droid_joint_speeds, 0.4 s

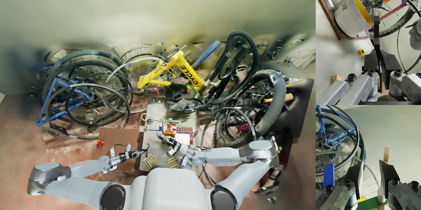R joints -162 -38 74 124 -23 -15 55, 332 59 285, 43 87 25, 0 -27 96, 24. L joints 155 7 -55 -111 -105 -18 50, 262 137 114, 35 -92 -15, -45 -31 84, 6. Camera 79 34 1187, 46 3 -89, 5 -100 -1

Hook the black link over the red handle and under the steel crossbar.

[0.10, -0.28, -0.32, -0.20, -0.09, -0.16, 0.15, 0.75, -0.05, 0.06, 0.16, -0.04, -0.58, -0.09, 0.20, 1.00]
